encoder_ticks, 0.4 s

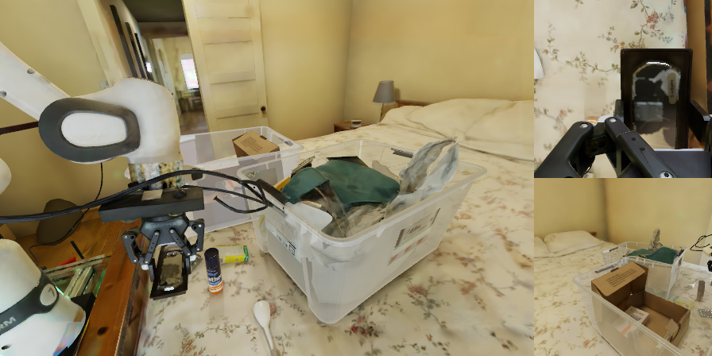R joints 0 -25 1 -169 -21 135 -71, 282 -42 93, -11 -26 -96, -99 2 11, 60. Camera 394 -385 431, 24 86 -45, 95 -31 -8
2050,1763,2061,120,1807,3585,1235,60

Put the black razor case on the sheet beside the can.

1966,1914,2062,96,1665,3775,1332,20
